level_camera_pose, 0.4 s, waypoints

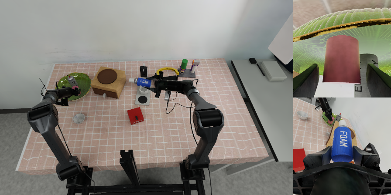R 10 725 578, -88 32 35, 17 -47 86, 46. L -487 900 660, 12 69 71, -99 2 14, 60. Camera 950, 0 83 55, 100 0 0
R503681394412532535517453586046 L378725415512569571401502514060

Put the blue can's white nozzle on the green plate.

R502681394412532534517454587034 L378721410511569571401502513060
